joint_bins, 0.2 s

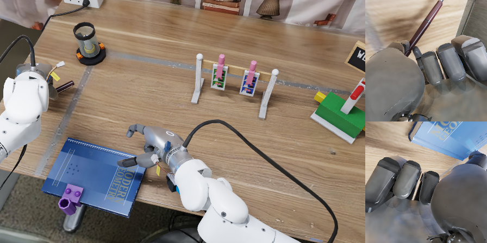R joints -36 -12 -70 -107 -24 -48 6, 395 271 90, -14 66 -74, -99 -2 16, 73, tips -54 -122 236, -53 -209 236, -11 -138 135, 9 -142 131, 21 -151 119. L joints 45 65 28 -91 35 33 -27, 554 556 44, -5 13 -99, 71 70 6, 10, tips -47 161 224, -47 179 225, -18 148 133, 0 151 127, 13 162 117. Camera 28 57 903, 51 11 -86, 20 -98 0

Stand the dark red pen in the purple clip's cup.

128 128 128 128 128 128 128 199 128 128 128 128 128 128 128 128 128 128 128 128 128 128 128 168 141 96 106 98 131 149 0 128 128 128 128 128 128 128 128 128 128 128 128 128 128 128
